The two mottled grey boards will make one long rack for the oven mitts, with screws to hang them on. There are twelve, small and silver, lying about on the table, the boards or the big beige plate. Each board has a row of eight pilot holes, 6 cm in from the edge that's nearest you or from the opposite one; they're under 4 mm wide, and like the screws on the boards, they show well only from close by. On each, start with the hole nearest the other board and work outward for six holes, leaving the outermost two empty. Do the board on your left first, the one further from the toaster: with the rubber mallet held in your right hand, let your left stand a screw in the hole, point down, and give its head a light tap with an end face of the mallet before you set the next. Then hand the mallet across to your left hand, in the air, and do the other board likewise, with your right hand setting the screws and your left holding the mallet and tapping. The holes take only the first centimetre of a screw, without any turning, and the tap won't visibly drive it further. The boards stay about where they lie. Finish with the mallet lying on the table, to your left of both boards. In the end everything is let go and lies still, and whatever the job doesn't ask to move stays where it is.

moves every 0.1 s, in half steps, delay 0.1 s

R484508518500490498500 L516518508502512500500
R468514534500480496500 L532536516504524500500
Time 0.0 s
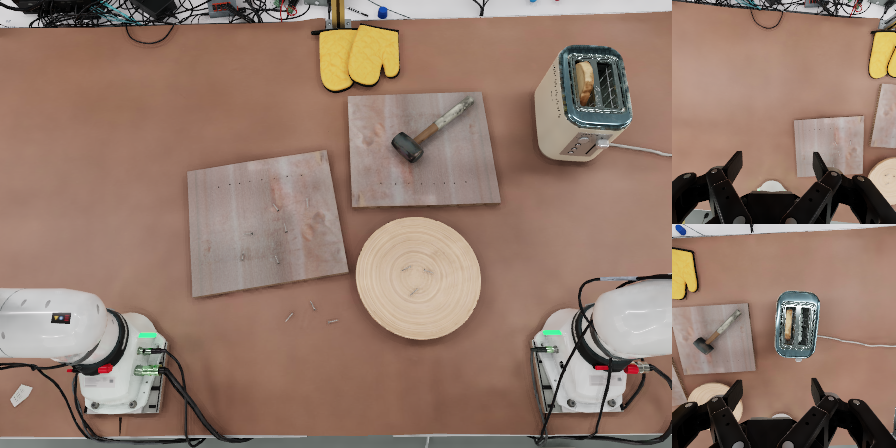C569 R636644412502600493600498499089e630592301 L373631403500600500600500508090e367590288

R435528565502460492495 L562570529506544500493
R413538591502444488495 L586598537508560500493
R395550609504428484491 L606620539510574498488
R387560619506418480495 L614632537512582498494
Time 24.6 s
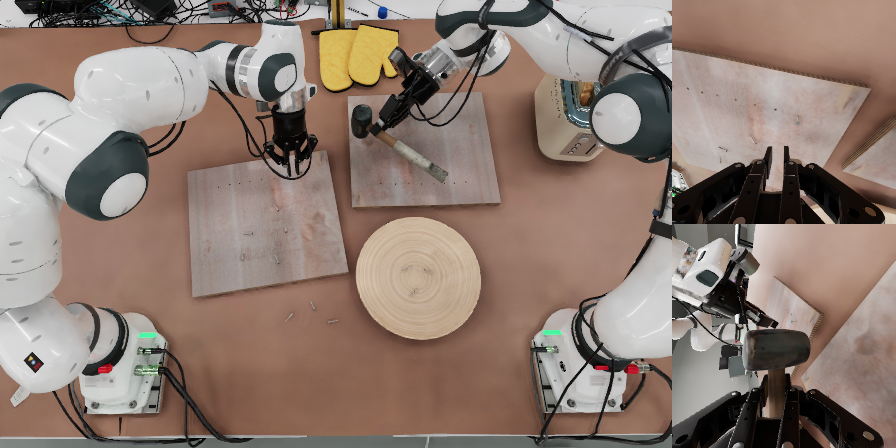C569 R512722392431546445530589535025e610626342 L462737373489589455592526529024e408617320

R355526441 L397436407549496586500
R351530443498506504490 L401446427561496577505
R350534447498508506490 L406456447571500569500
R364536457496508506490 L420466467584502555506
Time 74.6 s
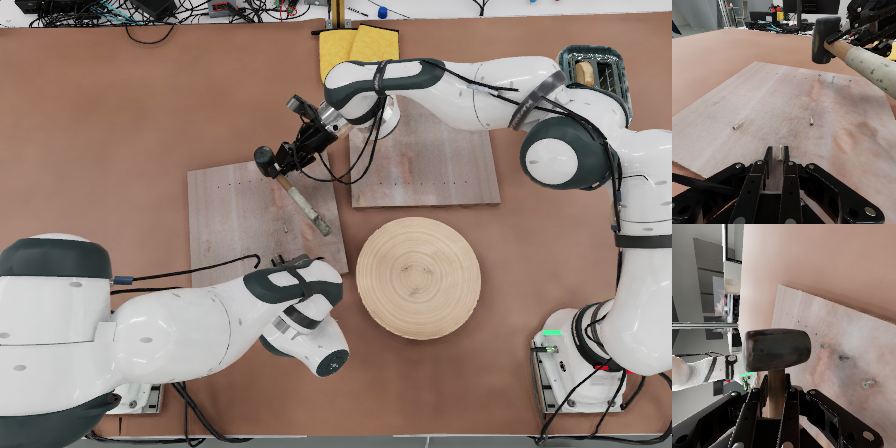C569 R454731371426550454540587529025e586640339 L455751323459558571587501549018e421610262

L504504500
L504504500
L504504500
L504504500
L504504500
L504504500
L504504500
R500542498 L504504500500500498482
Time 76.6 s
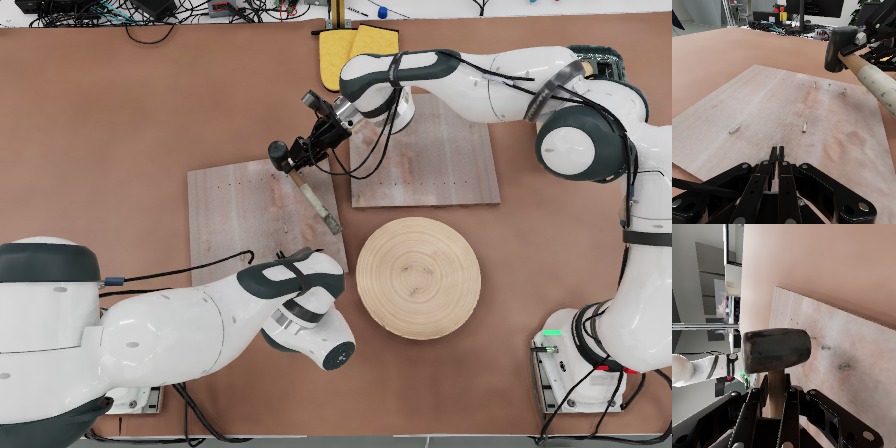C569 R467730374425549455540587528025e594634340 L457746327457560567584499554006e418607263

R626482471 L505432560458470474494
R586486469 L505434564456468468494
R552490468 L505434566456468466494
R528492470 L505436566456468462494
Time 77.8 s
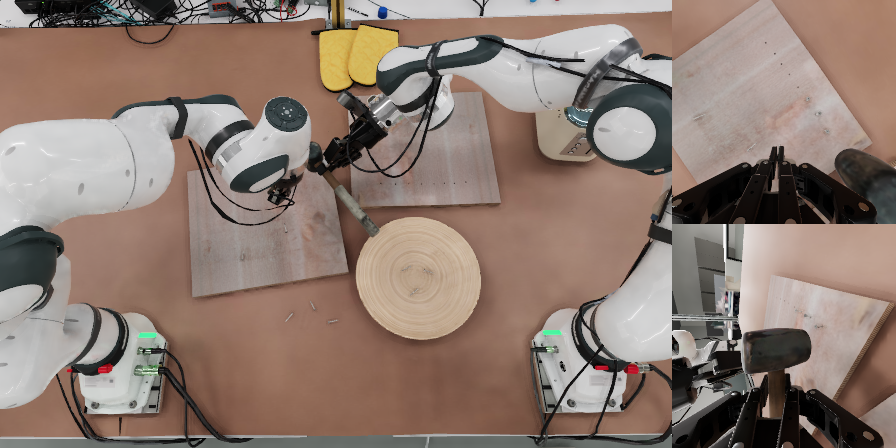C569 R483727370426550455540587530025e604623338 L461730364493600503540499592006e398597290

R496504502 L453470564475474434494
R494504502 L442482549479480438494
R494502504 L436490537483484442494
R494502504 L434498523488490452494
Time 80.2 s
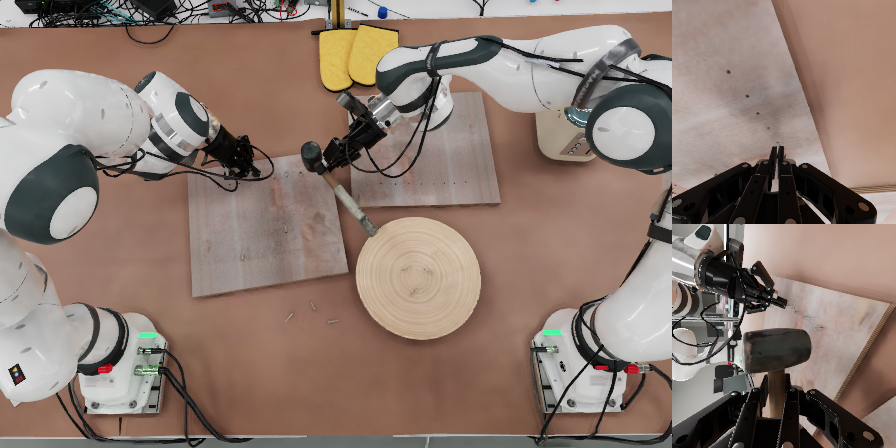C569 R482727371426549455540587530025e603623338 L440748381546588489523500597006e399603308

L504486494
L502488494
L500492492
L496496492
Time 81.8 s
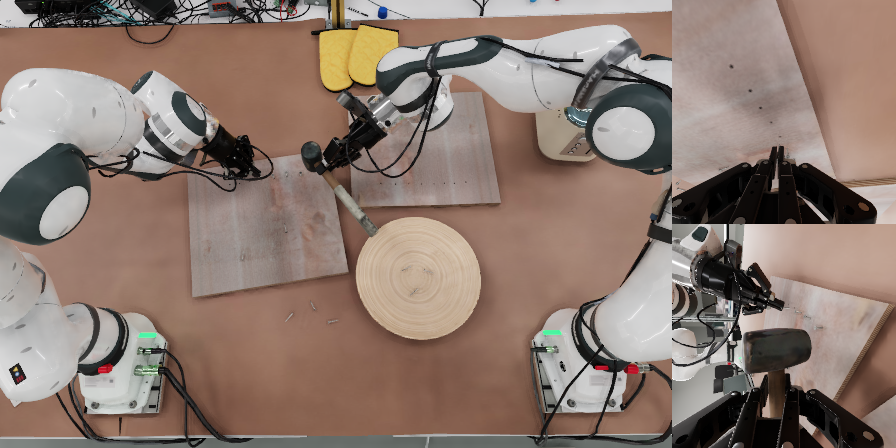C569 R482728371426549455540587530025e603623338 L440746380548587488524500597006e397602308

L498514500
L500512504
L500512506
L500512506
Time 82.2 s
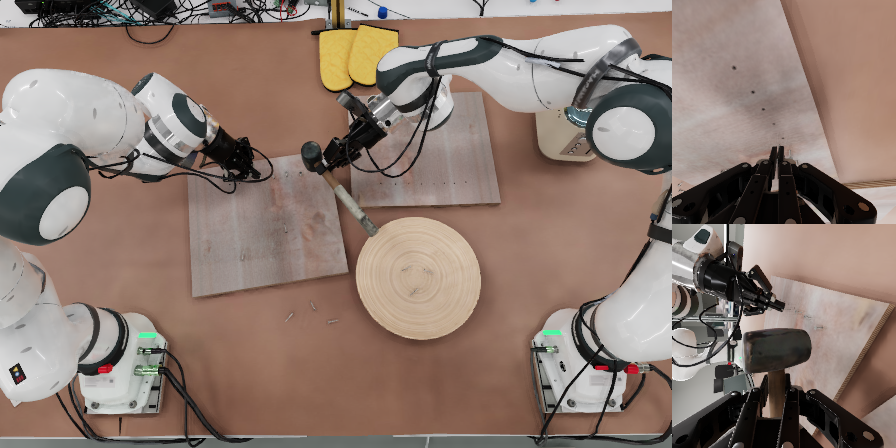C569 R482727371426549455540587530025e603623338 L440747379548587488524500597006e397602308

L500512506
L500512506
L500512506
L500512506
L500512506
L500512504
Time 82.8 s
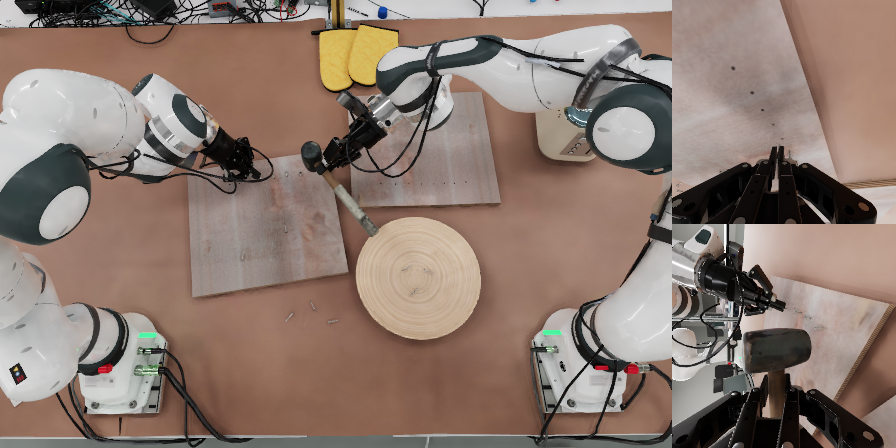C569 R482727371426549455540587530025e603623338 L440747379548587489524499597006e397602308

L500510504
L502506506
L502502506
L504500508
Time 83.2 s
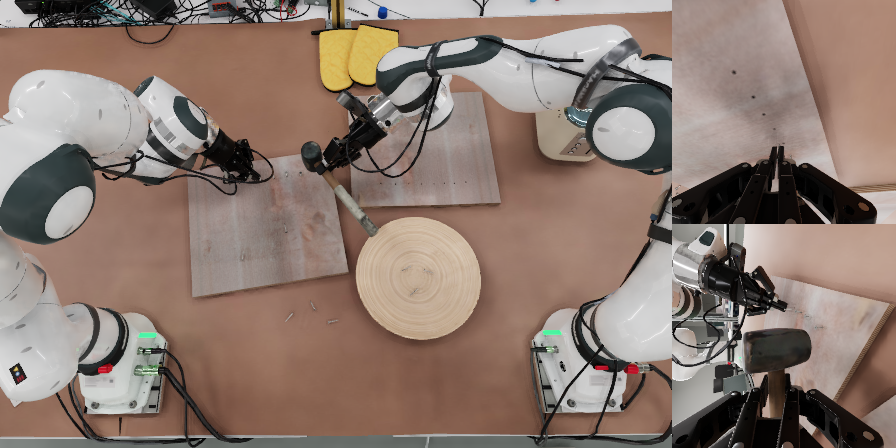C569 R482727371426549455540587530025e603623338 L439749379547587489523500597006e398603308

L504500508
L504500506
L502502504
hold
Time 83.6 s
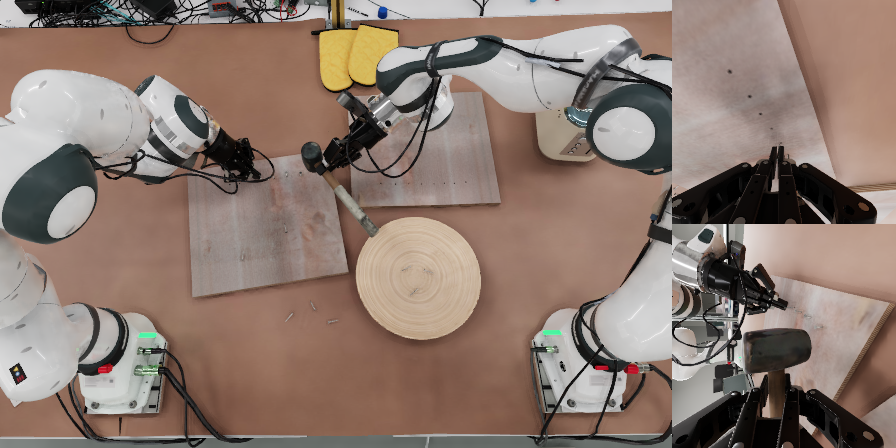C569 R483727371426550455540587530025e603623338 L440749380547587489523499597006e399603309

hold
hold
hold
L502500498
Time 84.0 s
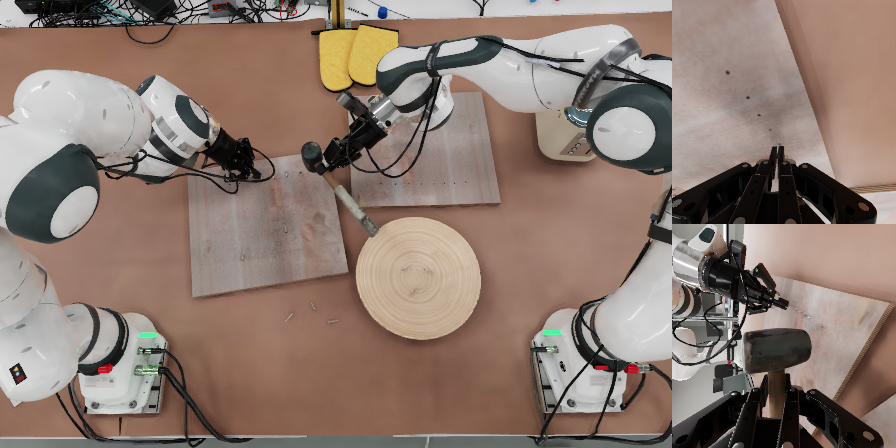C569 R483727371426550455540587530025e603623338 L440749380547587489523499597006e399604309

hold
L500500498
L500502498
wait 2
L500502498
L500504498
L500504498
L500506498
L500508498
L500510498
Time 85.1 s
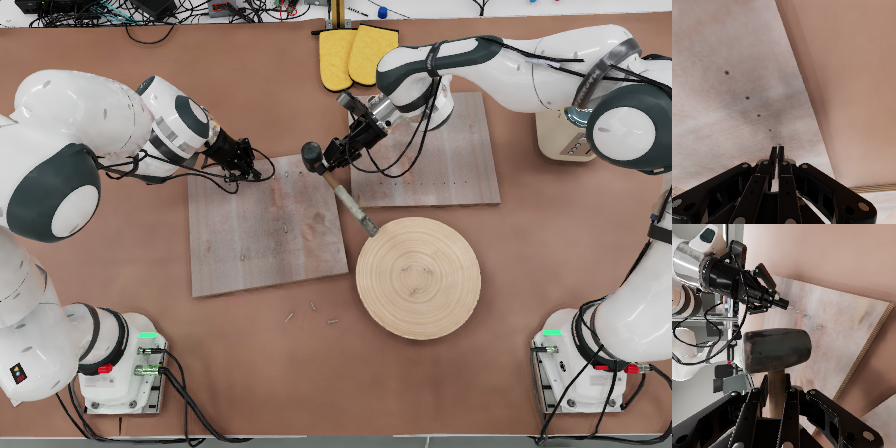C569 R483727371426550455540587530025e603623338 L440749380548587489523499597006e399604309

L500512498
L500512498
L502512498
L502508498
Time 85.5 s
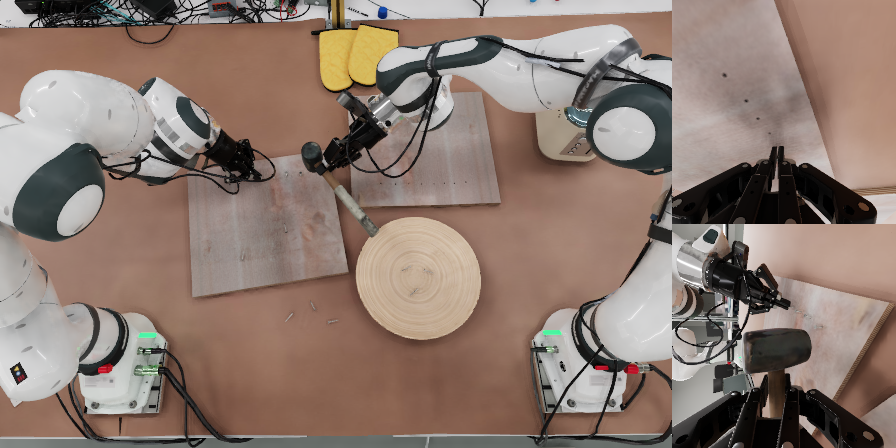C569 R483727371426550455540587530025e603623338 L440751380548587489523499597006e400604310

L500506496
L500504496
L500504496
L500504496
L500504496
L500504496
L500504496
L500504496
L500504496
L500504496
L500504496
L500504496
L500498498
L500494500
L500492500498500500514
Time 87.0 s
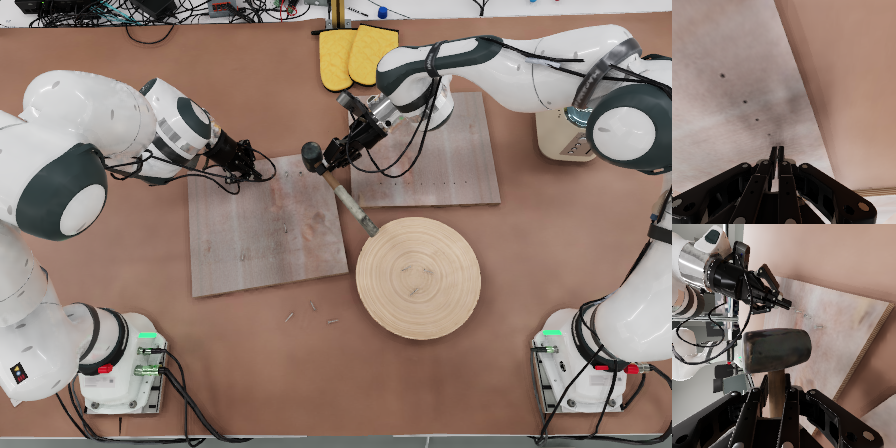C569 R483727371426550455540587530025e603623338 L440751380548587489523499597006e400605310

L500490500498500500512
L500474500498500500512
L498456504
L496436506
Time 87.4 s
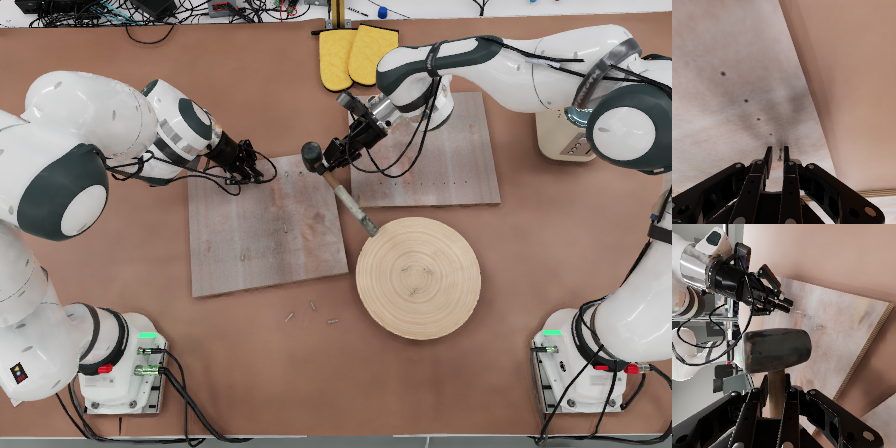C569 R483727371426550455540587530025e603623338 L440752379548587488524500597018e400605310

L496418506
L496406506
L496402504
L494404484500496502500
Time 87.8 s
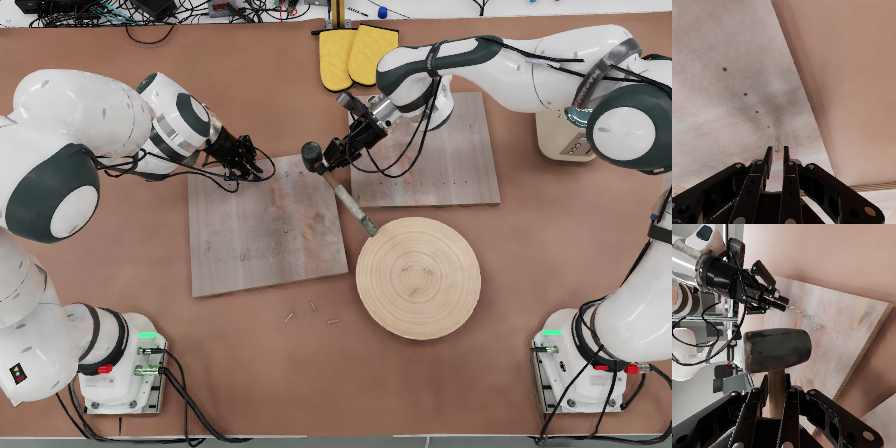C569 R483727371426550455540587530025e603623338 L441746381547587489525499597018e398602308

L488410466500496504500
R478502500 L485400430502494510500
R456502498498498500490 L481388404504494514500
R416504497 L483372376506494518500
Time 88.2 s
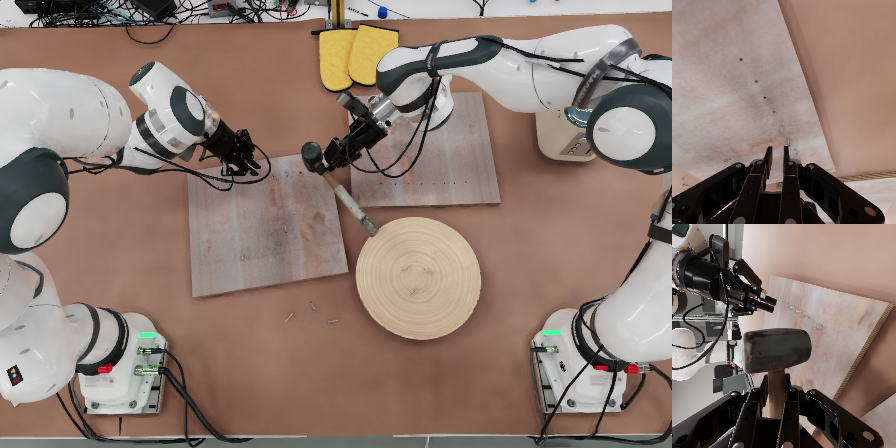C569 R482727370426550455540587530025e602624338 L440738377540591489525501597018e388597301

R380506497496496500490 L487360354508496516500
R348512501496496502490 L493358340510502516500
R330520502496494502490 L498362334512508516500
R338532509496496502490 L501374336516518520505e327498358
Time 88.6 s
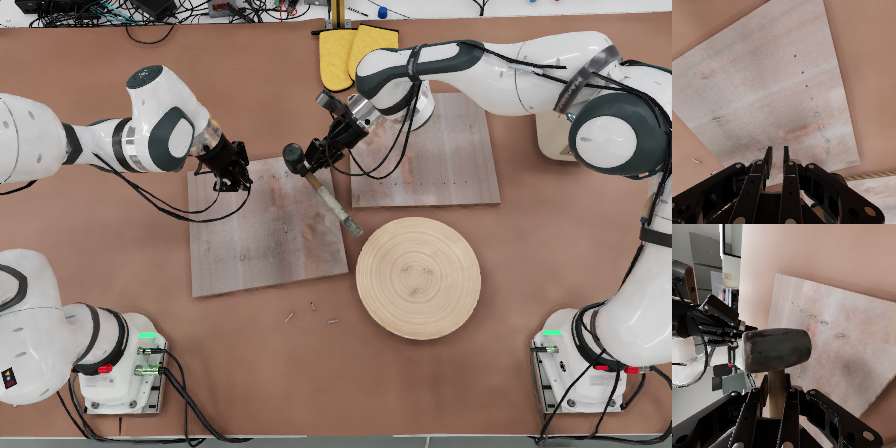C569 R466725368429551452541586530025e595629338 L440723356525596489527503596018e368590286

R350540515496496502490 L497386342518526526506e365510367
R386544519496498504490 L497408354524538534507
R416544519494498504490 L501424366528546538500
R450534518494498504490 L511444378534558538500
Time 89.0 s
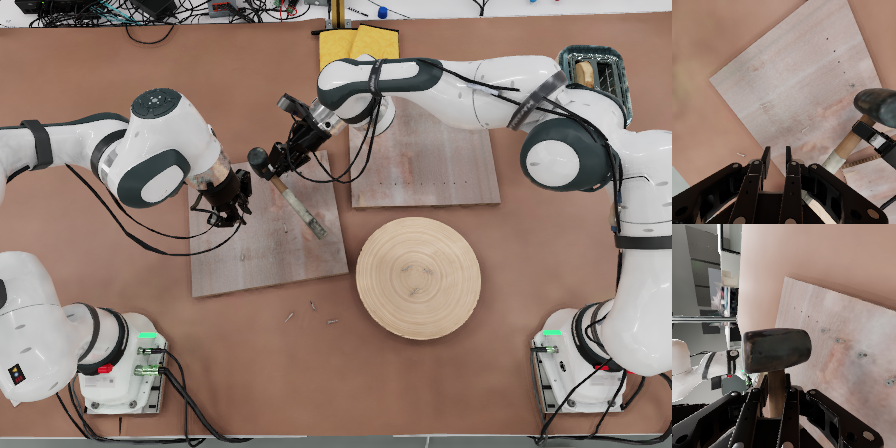C569 R449728367429551451541586531025e584641338 L443710330508599492546504588025e354590272

R474526516 L521458388538566536500
R486516512 L533474404542576532500
R490512508 L543482416546580530500
R490510502 L551494434548586524506
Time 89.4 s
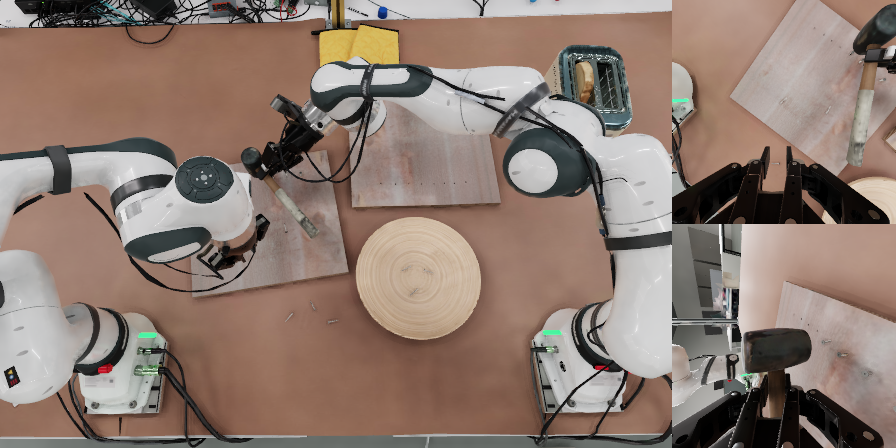C569 R446730370429550451540587530025e582647339 L447709310490599509577503563025e353590267

R490512500 L560506447550588520506
R490514498 L570520459550592514506
R492514500 L580530465548596508500
R494510500 L584540469544598500500e552496490
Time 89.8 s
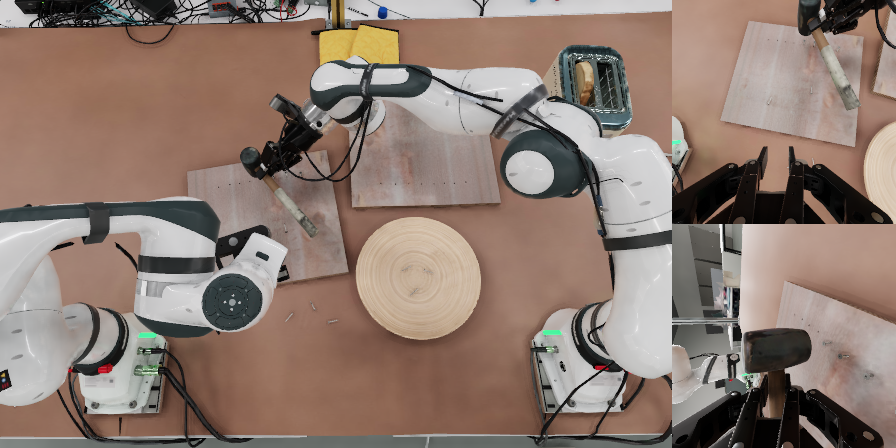C569 R446731369429549449540587529025e581649339 L455712299490592537598502521031e359589266

R496504500 L582548469542600496500e550498488
L578554473540600490500
R502494502 L576554479540598486500
R504494500 L574556481534594480500
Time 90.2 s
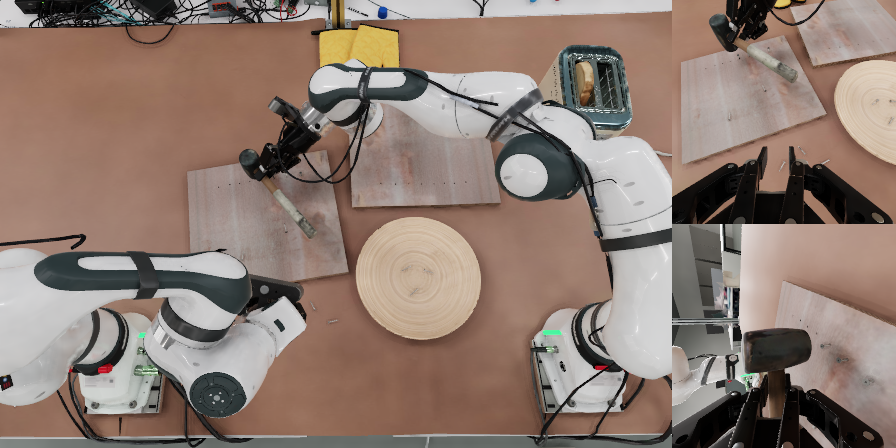C569 R445732370429549449539587529025e580651339 L467722293516582554595502468031e368589266

R504496498 L574560479530592478500
R504498498 L572560479524588476505
R504498498 L574564477520588474505e601512559
R504498498 L578564475516588472506e607518569
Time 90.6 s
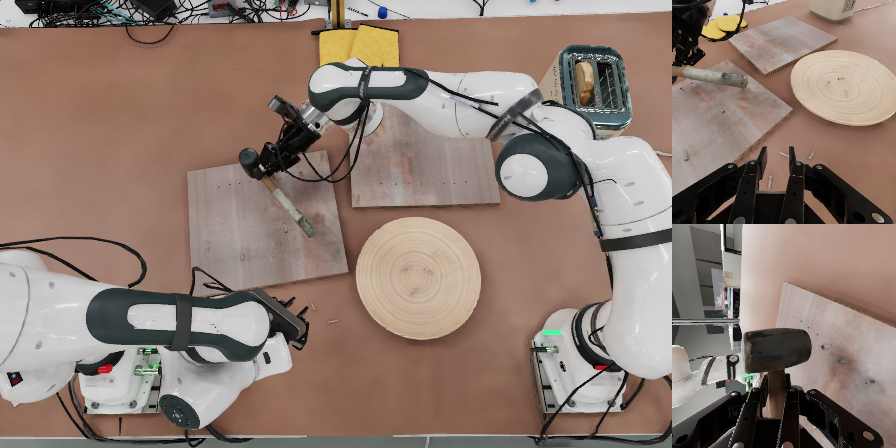C569 R445732370429549449539587529025e580651339 L474730291544572553575503434037e378590270

R504498498 L584566473512590472500e611526577
R504498498 L584566477510584470500e615534583
R504498498 L584568477506578472500e615542597
R504498498 L570570481502562476500e609548603
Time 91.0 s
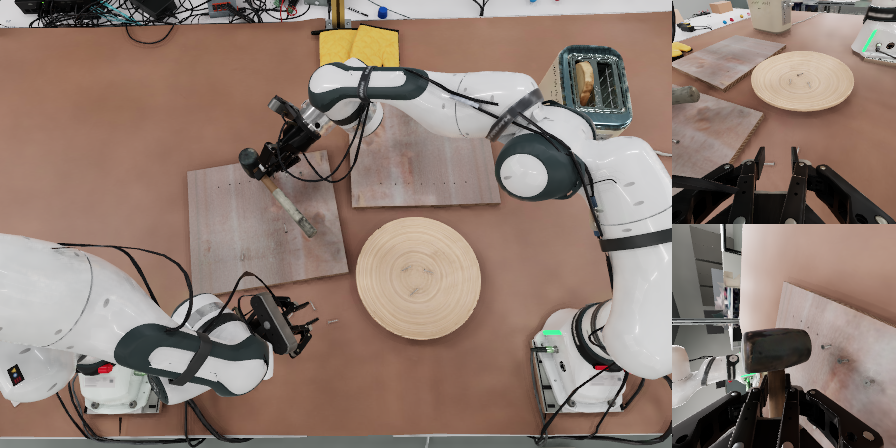C569 R445732370429549449539587529025e580651339 L481739288569563537544504410038e391593278

R504498498 L556568483496542482500
R504498498 L542558490494522488500
R504500498 L536544492494512490500
R504500498 L532526496494508492500e533538572
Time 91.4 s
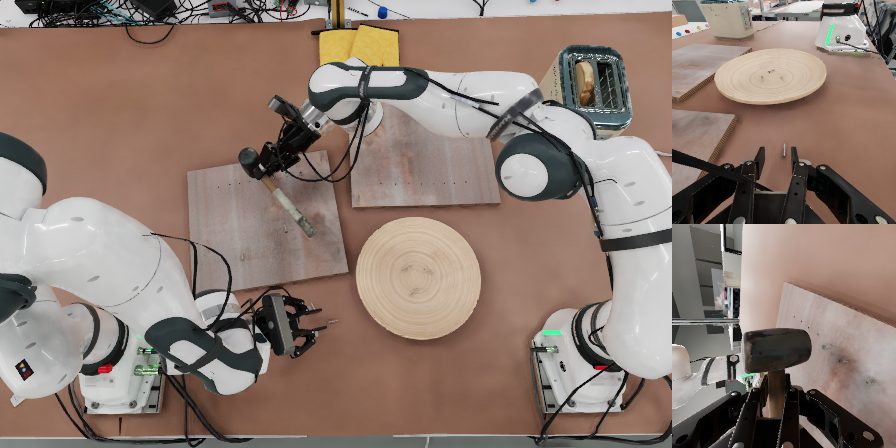C569 R445731370429549449540587529025e580650339 L485750286576560524529502404038e403599291

R504502498 L526512502498506492500e517530568
L522500510500504492500
L520492514500504492500
L520490510500504492500
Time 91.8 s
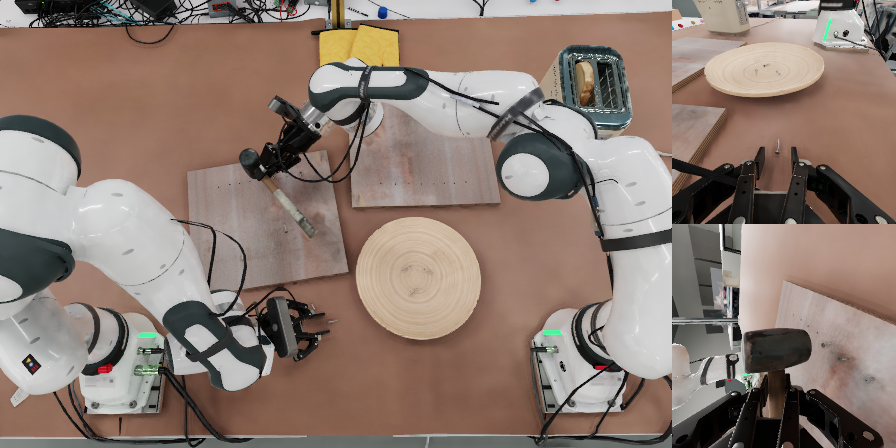C569 R445731369429549449540587529025e580650339 L485754285576560524529501404038e407603298

L520484504500506492500
L520482504500506492500
L518482504502506492500
L514484508500504494500
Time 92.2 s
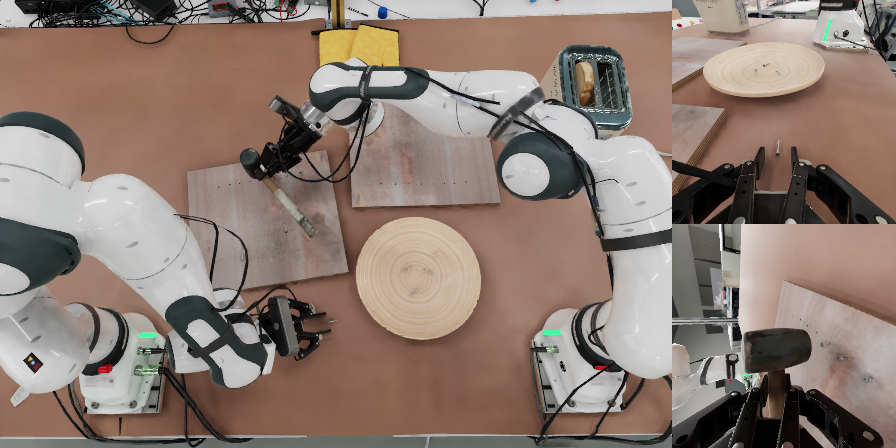C569 R445732369429549449540587529025e580650339 L487753285578559522527501404038e407604300

L508488508
L504492506
L500494502
L498494498
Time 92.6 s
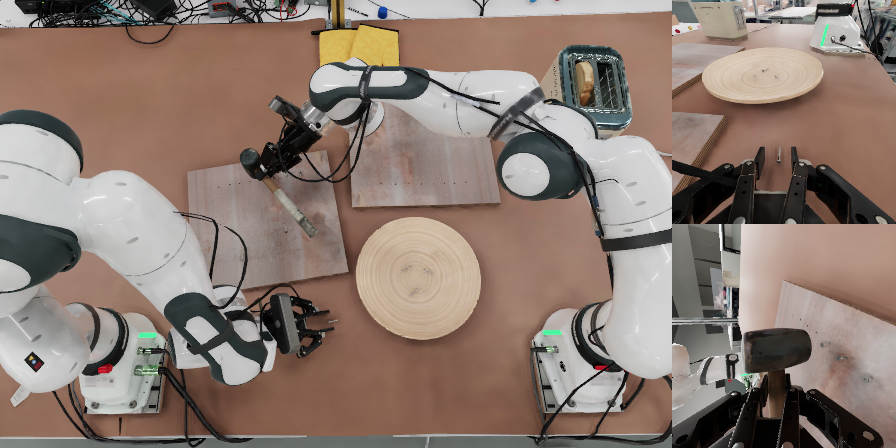C569 R445732369429549449540587529025e580650339 L488752286579558522526501403038e407604300

L498496498
L498496498
L498496498
L498496500
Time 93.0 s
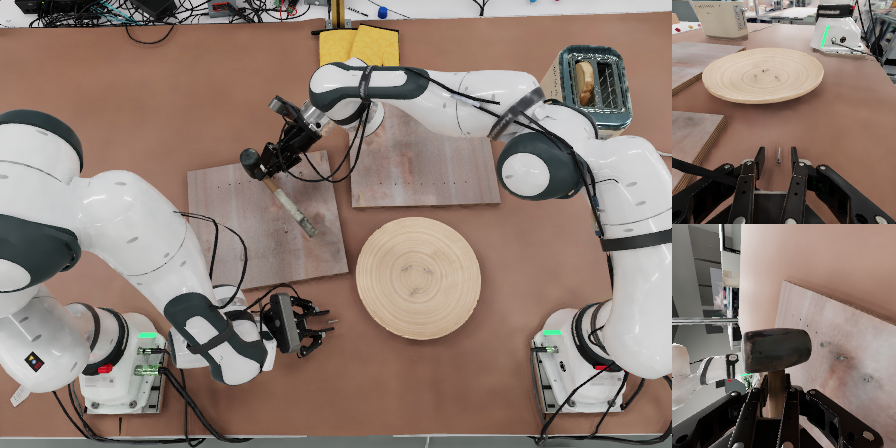C569 R445732369429549449540587529025e580650339 L488752286579558522527500404038e407604300

L498496500
L498496500
L498496500
L498496500
L498496500
hold
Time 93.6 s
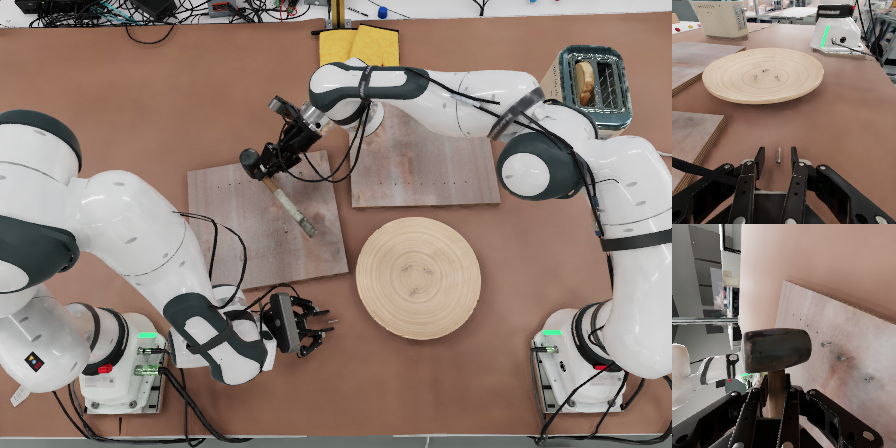C569 R445731369429549449540587529025e580650339 L488752286579558521526500404038e406603300

hold
L496500498
L496502498
L496502498
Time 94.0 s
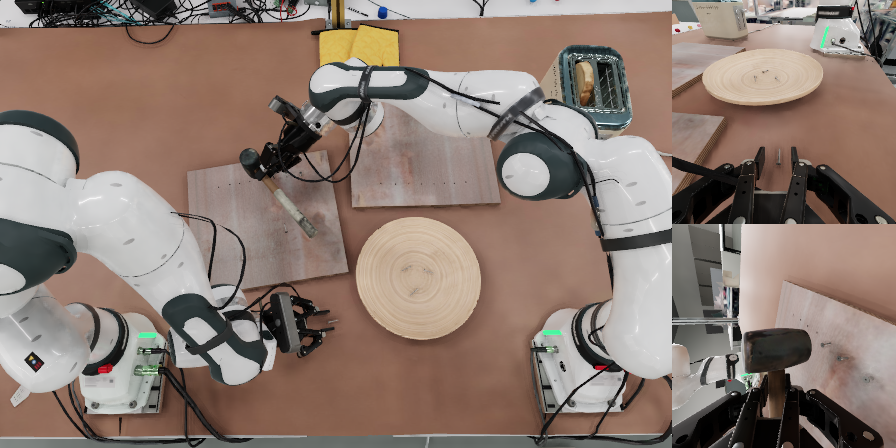C569 R445731369429549449540587529025e580650339 L488752286579558521526500403038e406603299

hold
hold
hold
hold
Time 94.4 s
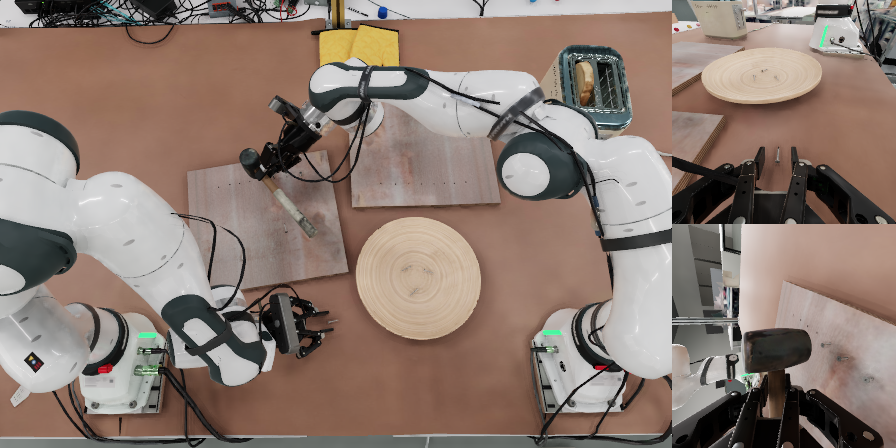C569 R445731369429549449540587529025e580650339 L488752286579558521526500403038e406603299

hold
L502504504502500498490
L502510504502500498490
L504514502502500498481
L504520500500502500490e509530556
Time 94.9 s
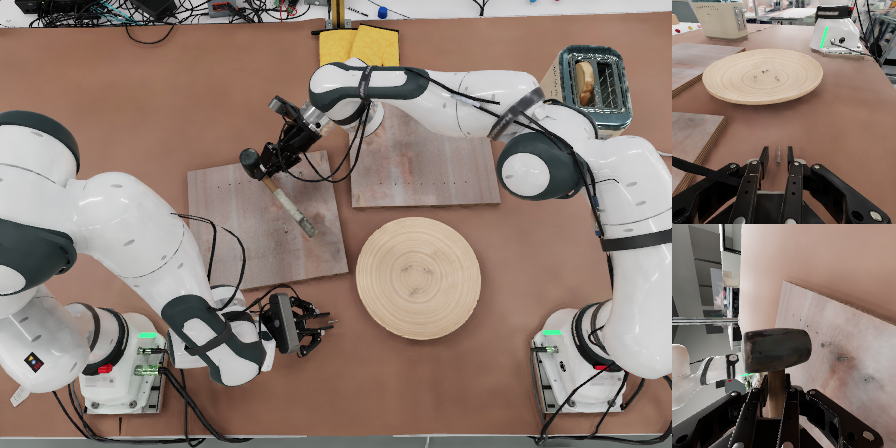C569 R445731369429549449540587529025e580650339 L488752286579557522526500404027e406603300

L504524498500502500491e509538568
L504530498
L504536502
L504538498
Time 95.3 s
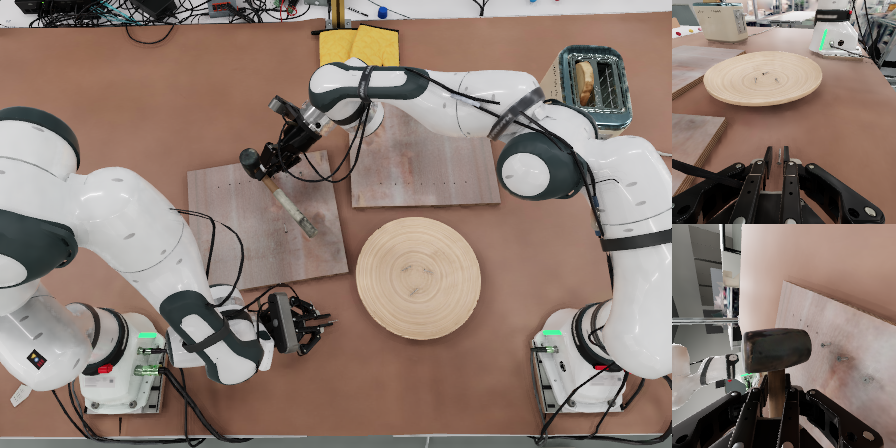C569 R445731369429549449540587529025e580650339 L488752287580556522526500403018e406604302

L506534494e515544568
L508528494e513540562
L510524496
L510522498
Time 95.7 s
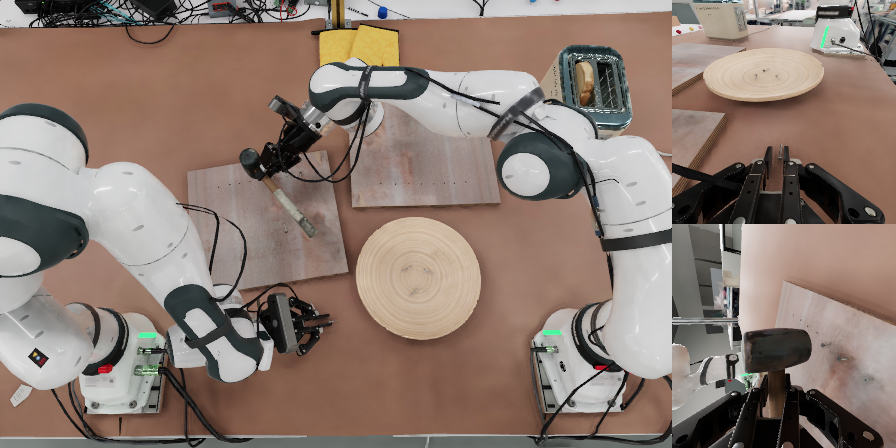C569 R445731369429549449540587529025e580650339 L487753287580557522526500404018e407606305

L512520496
L510520494e510530546
L508520490e508530544
L504520488
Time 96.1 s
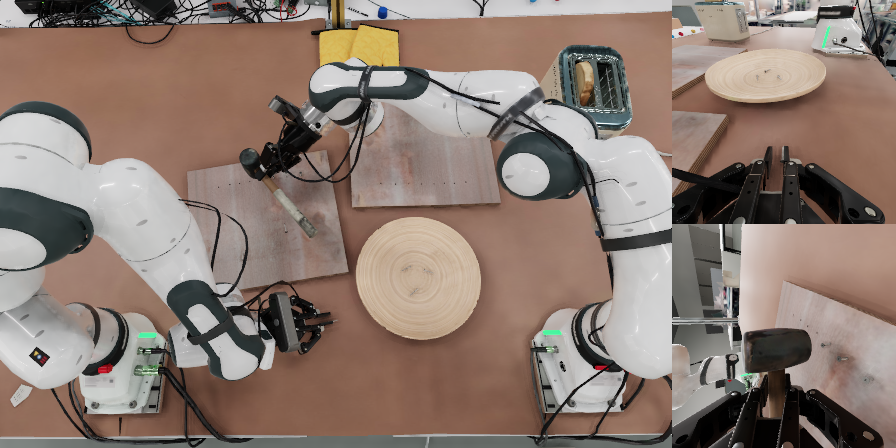C569 R445731369429549449540587529025e580650339 L488754288580556523527501404018e407607307

L502516488
L502508488
L500504488e500502504
L496504490e500502502
